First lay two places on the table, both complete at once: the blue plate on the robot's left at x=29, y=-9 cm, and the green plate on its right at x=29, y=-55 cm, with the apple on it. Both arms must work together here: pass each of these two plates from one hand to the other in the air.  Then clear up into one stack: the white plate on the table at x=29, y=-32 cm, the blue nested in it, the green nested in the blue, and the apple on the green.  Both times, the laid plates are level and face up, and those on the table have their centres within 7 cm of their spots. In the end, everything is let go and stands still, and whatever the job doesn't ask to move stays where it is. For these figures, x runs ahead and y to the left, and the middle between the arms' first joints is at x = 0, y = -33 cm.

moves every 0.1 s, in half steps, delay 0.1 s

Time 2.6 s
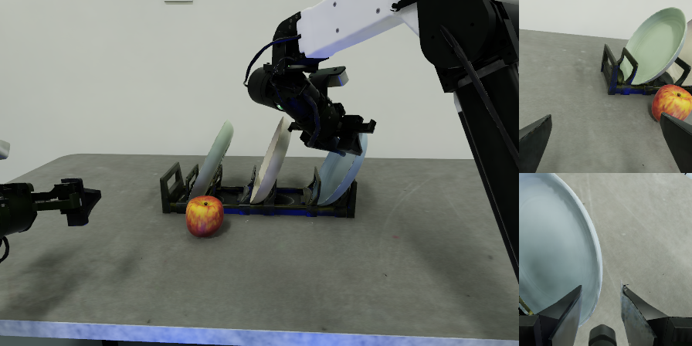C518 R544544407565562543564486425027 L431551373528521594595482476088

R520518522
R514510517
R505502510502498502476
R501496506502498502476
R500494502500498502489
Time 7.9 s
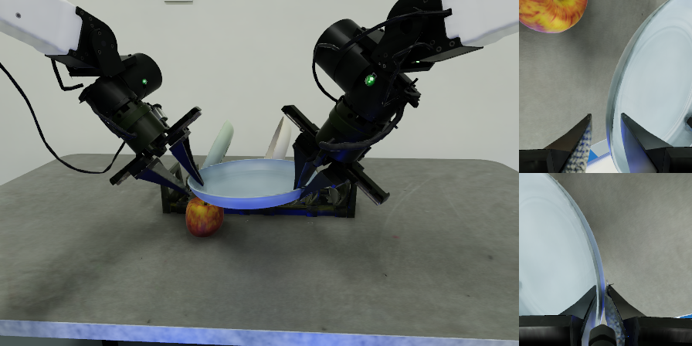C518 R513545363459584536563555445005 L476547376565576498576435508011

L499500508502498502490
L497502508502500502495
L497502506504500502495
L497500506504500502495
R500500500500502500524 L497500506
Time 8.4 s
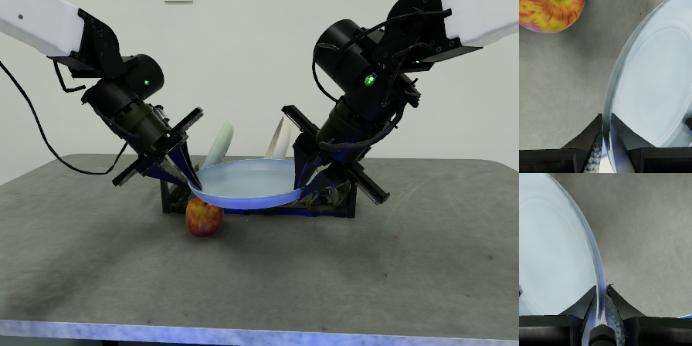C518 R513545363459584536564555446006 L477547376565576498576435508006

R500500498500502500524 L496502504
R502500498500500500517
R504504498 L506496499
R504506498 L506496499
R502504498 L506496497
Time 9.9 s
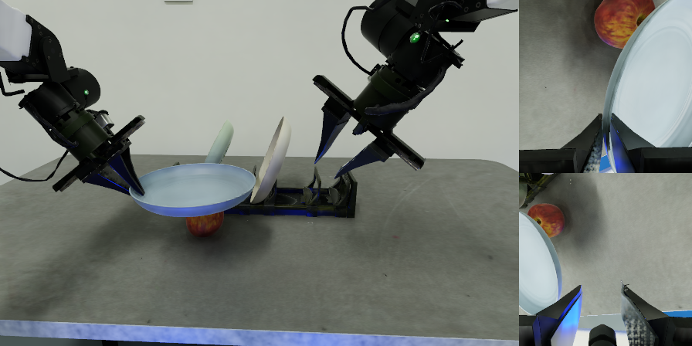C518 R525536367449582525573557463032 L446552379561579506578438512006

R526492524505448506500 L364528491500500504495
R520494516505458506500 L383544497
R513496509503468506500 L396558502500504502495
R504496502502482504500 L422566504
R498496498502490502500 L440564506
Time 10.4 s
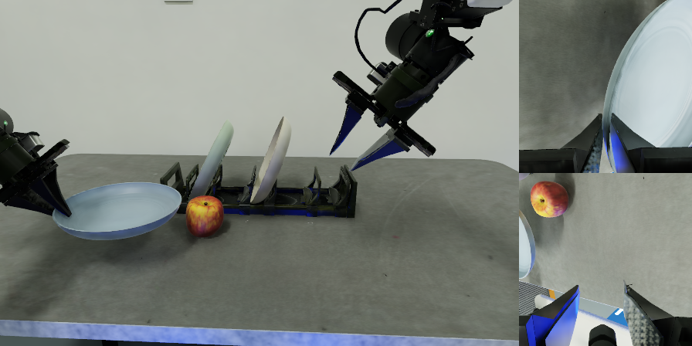C518 R530535372442580512579559484034 L419563380560580507578440514006

R496496496 L468556503
R496498498 L486550497
R496498498 L497534494
R496498498 L499526494
R496498498 L499512494
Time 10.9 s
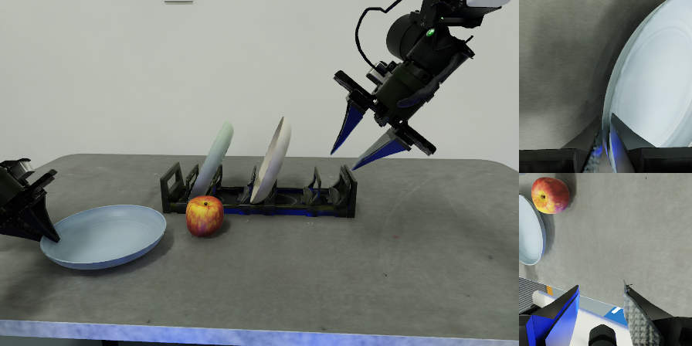C518 R530535372441580511579560486034 L415574382560580508579440511006

L501506492
L501502490
L501502490
L501500492
L501500492
L501500492
L501500494
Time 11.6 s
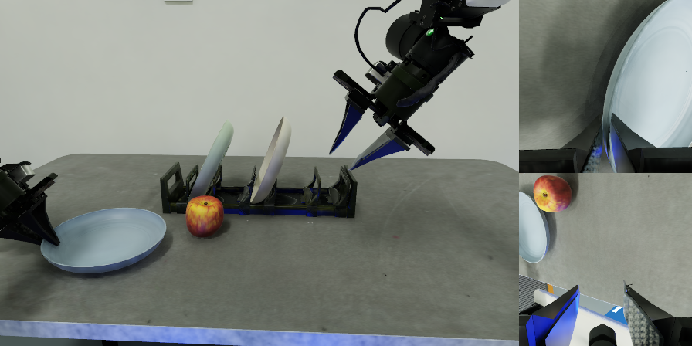C518 R530534371441580511579560486034 L415574381560580508579440512006

L502500496
hold
hold
hold
L500500500500500500514
L500500500500500500513
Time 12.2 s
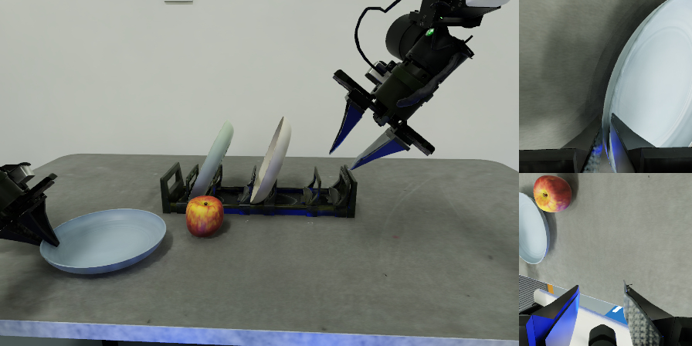C518 R530534371441580511579560486034 L415574381560580507579440512008

L500500500500500500510
hold
hold
hold
L490488499
L482476498
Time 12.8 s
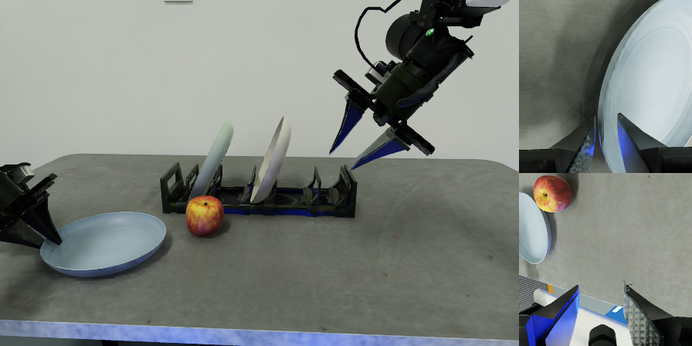C518 R530534371441580511579560486034 L415574381560580507579440512018

L484452504508506501500
L495436507514510503500
L534426521532520503500
L572426533544528502500
L597426543555534503500
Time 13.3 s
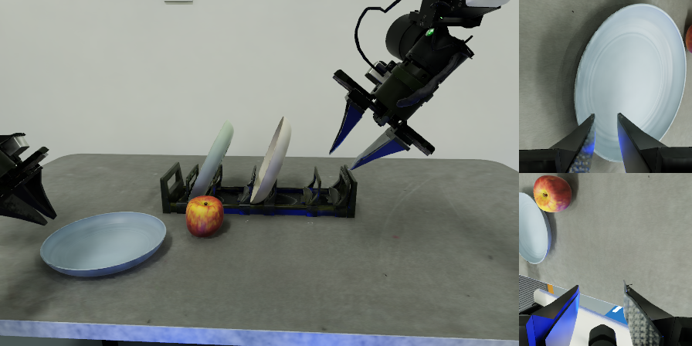C518 R530534371441580511579560486034 L419559383560579514580441492018

L597430547557534504500
L597436551557532502500
L600442556557530502500
L602450560557530502509
L603454566559530502509
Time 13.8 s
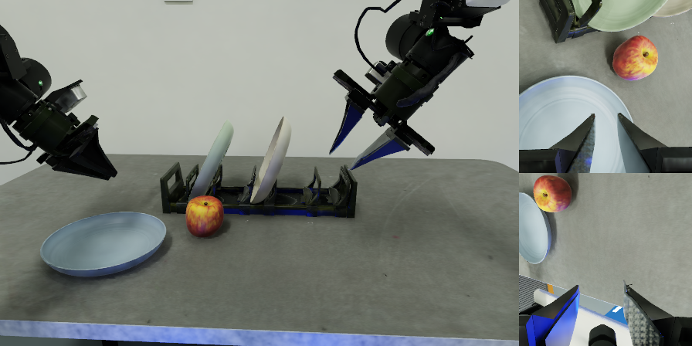C518 R530534371441580511579560486034 L443546394564570530572457446022

L601458566559528504511
L599458569559528504507
L576466557549520503506
L555470545538514502500
L525480530522506502500
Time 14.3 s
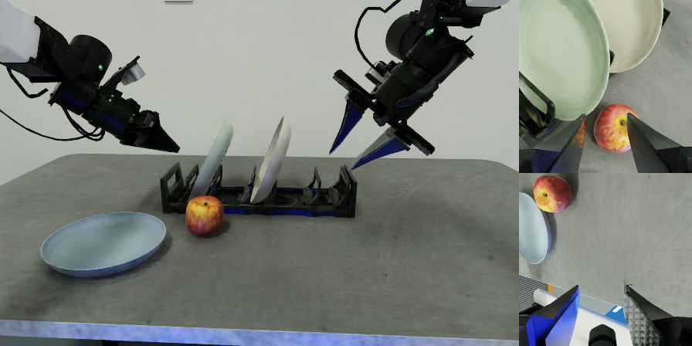C518 R530534371441580511579560486034 L463540405571559539558483420034

L508486519512502501500
L499492512506498501500
L499492510
L499492510
L501492510
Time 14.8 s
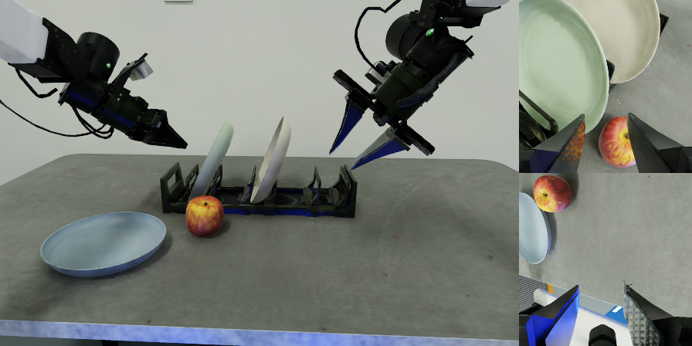C518 R530534371441580511579560486034 L464539407571558540557486419035

L501494508
L500496504
hold
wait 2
L513506505
L523512510
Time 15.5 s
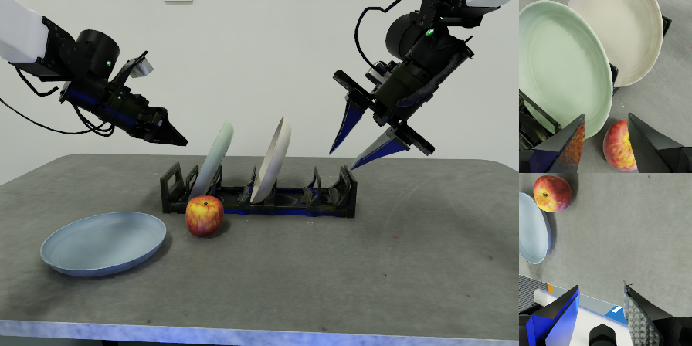C518 R530534371441580511579560486034 L465539408571557542557488419035

L542524520500500498494
L553530529500498498494
L551530529502498498492
L543526528502498500495
L528518521
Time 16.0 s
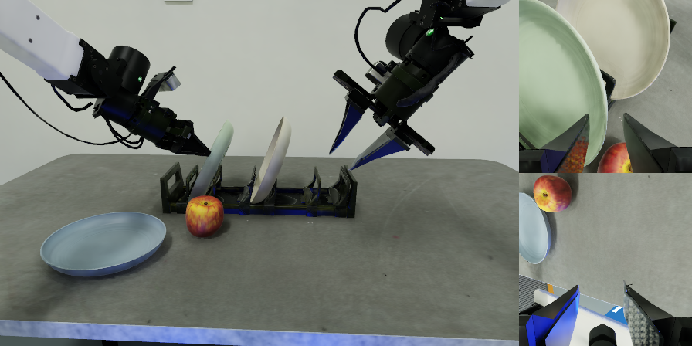C518 R530534371441580511579560486034 L476546413571557541557488419025

L517514514
L507506509500498498476
L502502504500498498476
L500500502500500500489
hold
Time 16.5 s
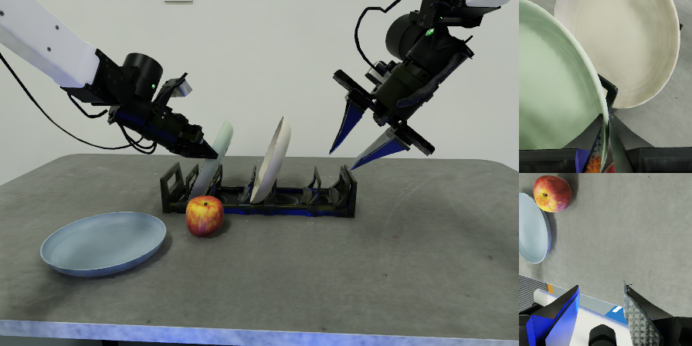C518 R530534371441580511579560486034 L478547415571557542558487419005

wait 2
L498492500500500496497
L498484500499500492497
L496464500500500484497
L496448500500500476497
L500438500499500474497
L504438498500502476497
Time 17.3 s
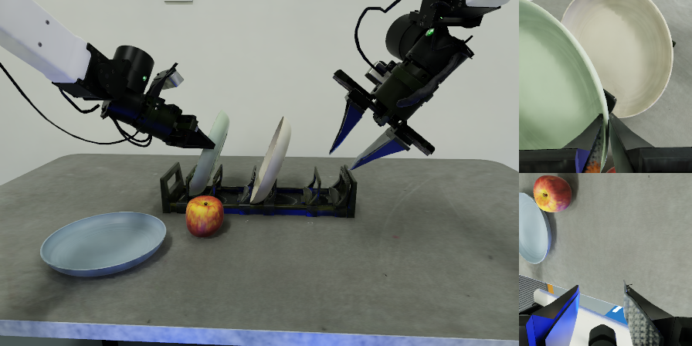C518 R530534371441580511579560486034 L477540415576549542557480420005

L510430497500502484497
L516418498501502490497
L515426472504508504497
L511446445508514515497
L495482410517524534497
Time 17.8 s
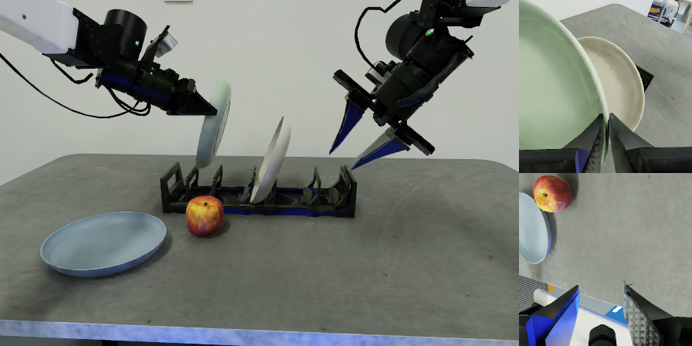C518 R530534371441580511579560486034 L479524411579545541554480418005

L483508389525530548497
L476524378528534556497
L472530378528534558497
L479536388530534555497
L486542397530534555497
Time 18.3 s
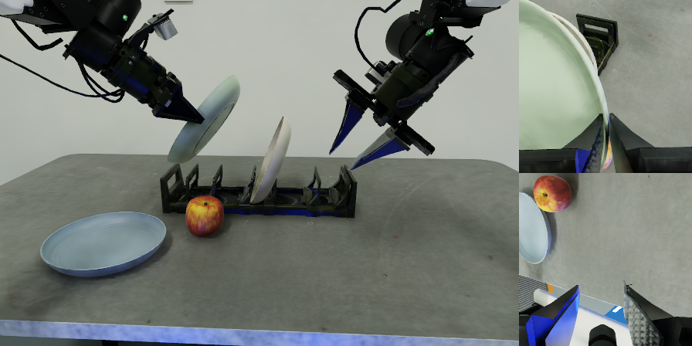C518 R530534371441580511579560486034 L475526385566566535532517407005

L504554417530534555497
L517564432530534555497
L525568443532532555497
L525566447531532553497
L525560451531530553497
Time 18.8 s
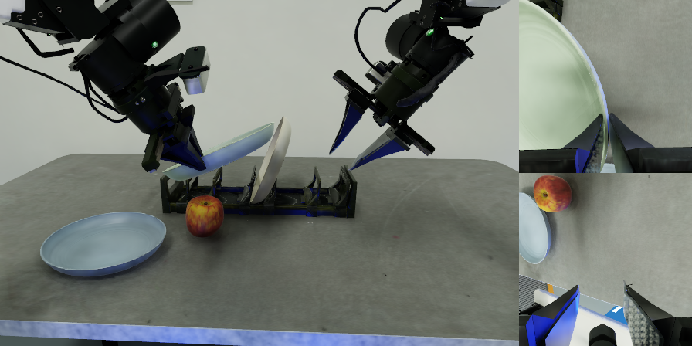C518 R530534371441580511579560486034 L479540368543583537491544411005

L526556453531530551497
L519542466524522542497
L510530477519516530497
L501510492512506515497
L498500498507502505497
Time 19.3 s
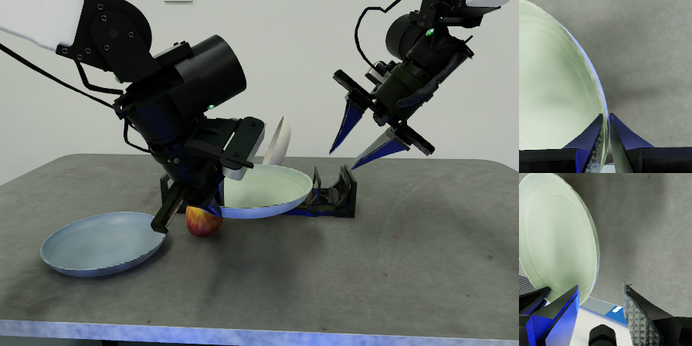C518 R530534371441580511579560486034 L485549360525586544461551423005

L496498502
L496498500
hold
hold
hold
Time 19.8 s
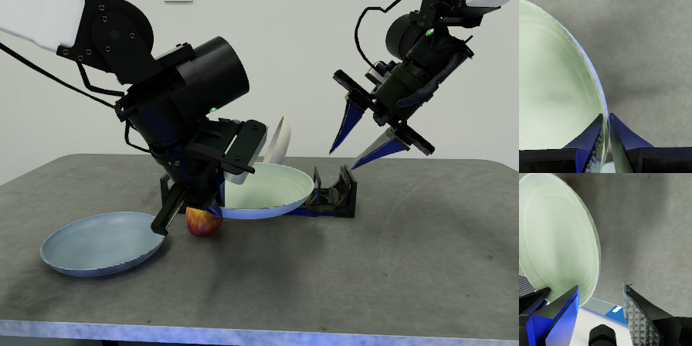C518 R530534371441580511579560486034 L484549360525586545461552424005

hold
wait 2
R490510503
R480520504
R465540509504502502494
R455552516506502501494
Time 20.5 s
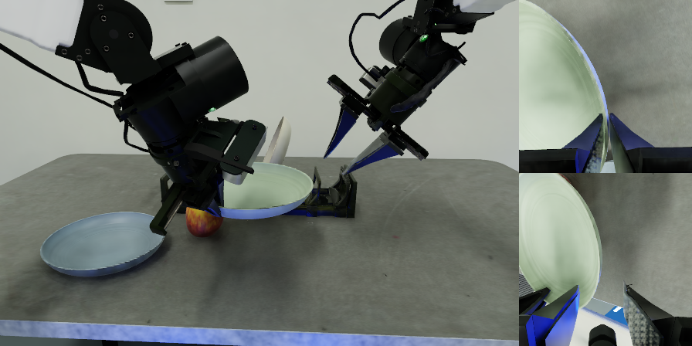C518 R526538371440580510578561487032 L484549360525586546461552424005

R456550520506502499492
R464544520506504499495
R477532514
R485522514
R493510511502502500476
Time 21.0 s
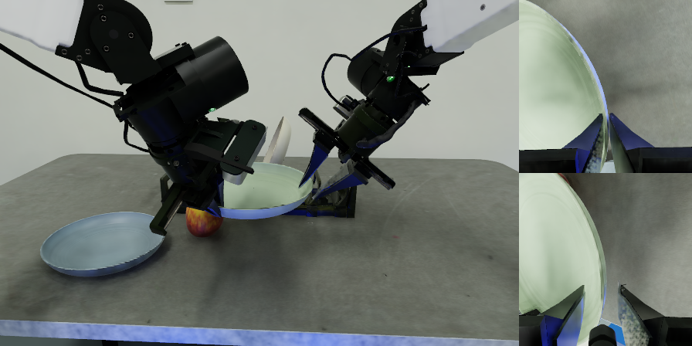C518 R518548373440579512578561488025 L484549360525586546461552424005

R499506506502502498476
R502502504502502498489
hold
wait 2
L502500500498500498525
L502500500500500500525
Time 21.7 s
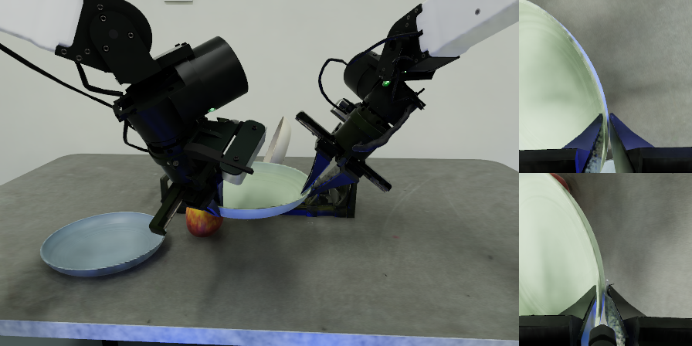C518 R518549374441579513579561487006 L484549360524585546461552424011

L502500500500500500518
hold
hold
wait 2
L495484492
L490468483
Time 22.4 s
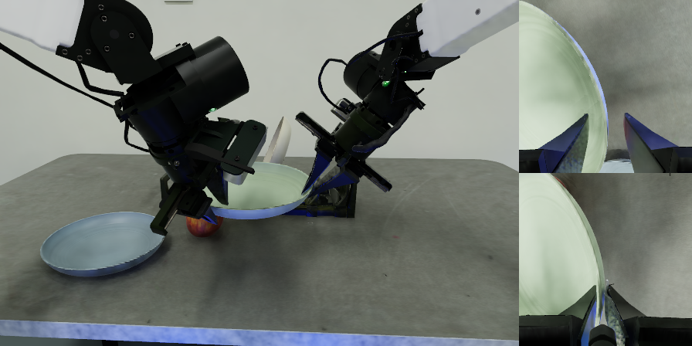C518 R518549374441580514579560487006 L484548360524585546461552424029

R520504498 L478454478498494496500
R540510498 L468446479495486492500
R584524496498498500496 L462472506488468481511
R614534491496498500496 L461498532485454471511
R633540487496496498496 L461516548480446464516
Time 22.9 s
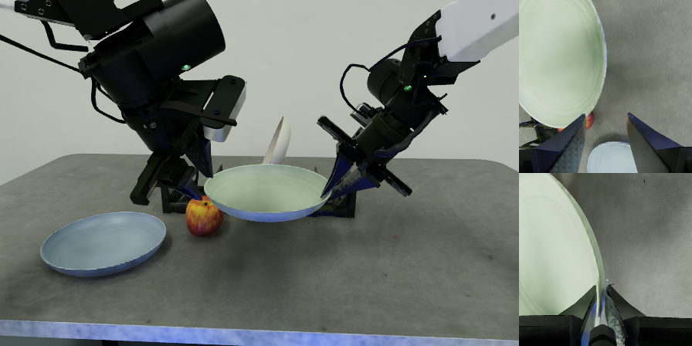C518 R532552375441579514578561485006 L477540360527585546480552417039

R631540485496494498496 L467516551480444460510
R627540483496492500496 L471514553482444458515
R623538484496492502496 L471514553482444458510
R611534485498492502496 L469514555482442456515
R601532484498492504496 L469514555482442456510
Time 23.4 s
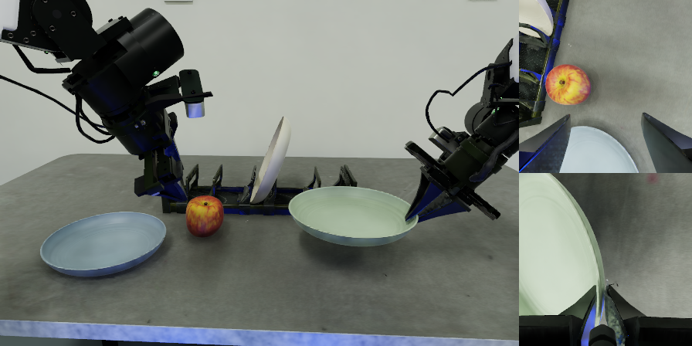C518 R564561374442580513579560484006 L469544372531582548534537414062

R571524485498494504496 L471514553482444456515
R549520483498494502496 L471514553484444457510
R519508486 L471514555484444457514
R505504489 L471516557484444457510
R497502490 L493530553487456465509
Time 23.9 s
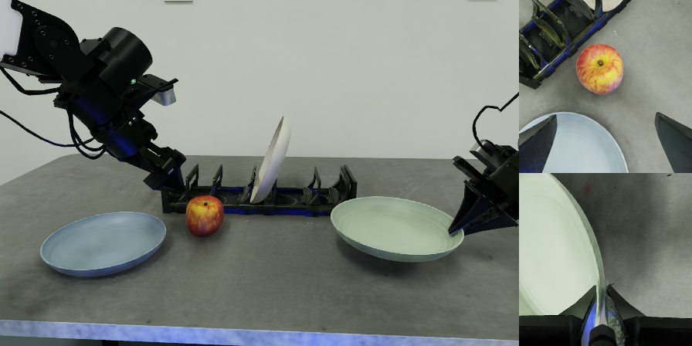C518 R575565373441580513579560487006 L461548384534578552577509436084

R495502490494500503496 L515544547489468475500
R495502490494500503496 L527544533495484486500
R495502490494500503496 L529536525499492492500
R497502492 L517518514
R497502494 L505506508
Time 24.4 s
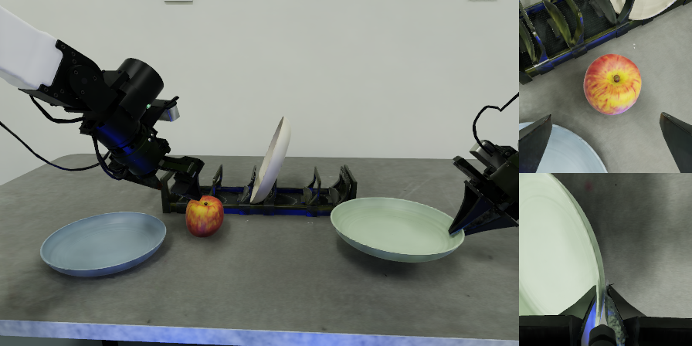C518 R575565372440580511578561486006 L466557391536577552585497447088

hold
hold
hold
hold
hold
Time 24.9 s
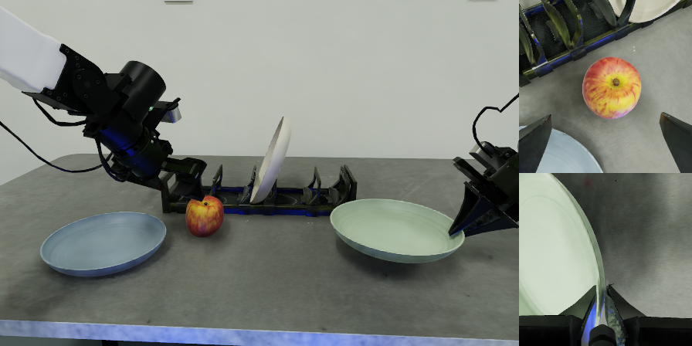C518 R575565372440579511578561486006 L466557392536577553585497447088

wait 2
R502512500500498500496 L509514507
R506526499500496498496 L517526514
R508540499 L529546527
R508546503502496498496 L536556539
R506536503 L535556545
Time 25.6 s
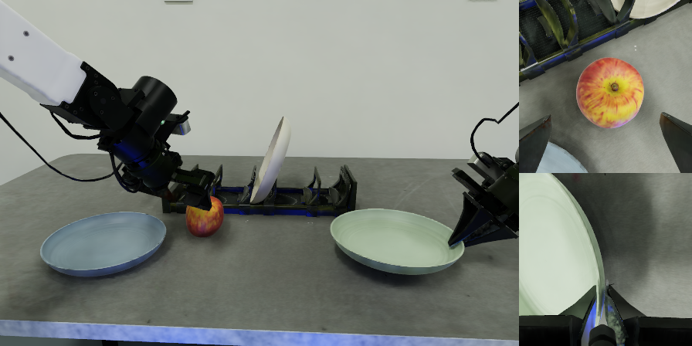C518 R575571371440580508579560486006 L470566396535578552585497447088

R504522504 L533548545
R504508504504498498514 L524530538
R502504504504500500514 L517522526
R502502504502500500511 L510508515504500500460
R502502504 L503500508502500500460
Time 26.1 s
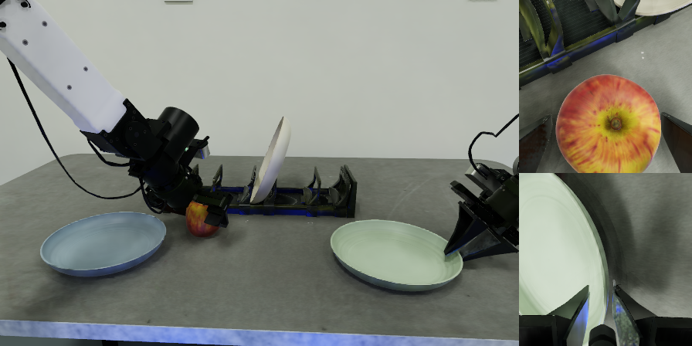C518 R575574371440580508579560488018 L475575402535577553585497447075

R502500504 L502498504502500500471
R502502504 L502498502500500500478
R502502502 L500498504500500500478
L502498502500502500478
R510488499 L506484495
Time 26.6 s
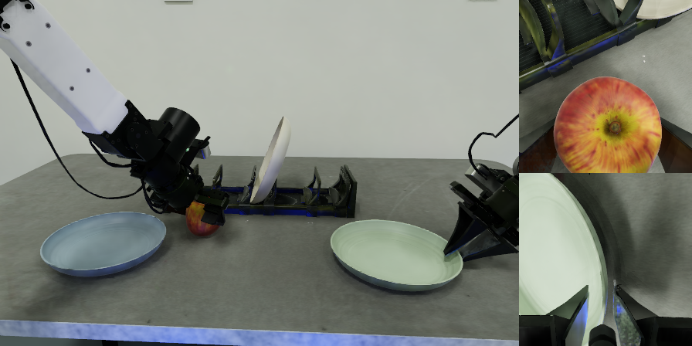C518 R576574371441580509579560488018 L475574403535577553585497448068

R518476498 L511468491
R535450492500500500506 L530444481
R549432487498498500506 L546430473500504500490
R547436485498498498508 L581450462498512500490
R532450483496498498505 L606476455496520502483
